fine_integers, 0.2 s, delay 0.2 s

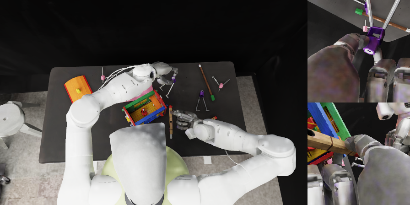R 376 -135 155, 28 96 2, -30 6 95, 13, tips -38 -83 195, -36 -101 195, -20 -74 103, 1 -77 96, 20 -84 87. L 542 -154 211, -10 -52 -85, 94 -34 10, 15, tips -42 81 196, -41 105 197, -20 74 102, 0 76 96, 18 82 86. Camera 58 -20 1217, 33 -2 -94, -3 -100 1
37591,-13478,15547,-238,19397,18998,1257,-3781,-8262,19540,-3556,-10116,19474,-1978,-7426,10270,89,-7706,9634,2016,-8410,8678,54196,-15404,21123,22225,15191,-5495,1535,-4188,8082,19576,-4091,10542,19662,-1967,7380,10156,18,7572,9630,1763,8180,8606

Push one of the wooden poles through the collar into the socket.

37881,-13571,15265,1007,19441,19317,0,-3790,-8241,19553,-3557,-10120,19476,-1970,-7413,10284,89,-7707,9633,2016,-8410,8678,53923,-15530,18780,22283,15367,-5418,0,-4190,8072,19582,-4086,10527,19655,-1962,7372,10164,18,7572,9630,1763,8180,8606
